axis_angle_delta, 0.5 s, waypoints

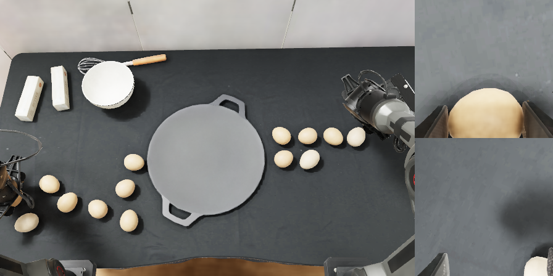R 393 -376 85, 36 -37 -86, -87 -46 -16, 65. L 202 474 26, 4 26 -96, 99 -16 -1, 50. Camera -2 -8 866, 38 2 -92, -1 -100 -2

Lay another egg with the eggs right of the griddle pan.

right position: 0.4 -0.1 0.3; rotation: 0.22 -0.94 -0.26 1.0; gripper: 6.5
left position: 0.1 -0.4 2.6; rotation: 0.06 -0.93 -0.37 1.1; gripper: 4.3
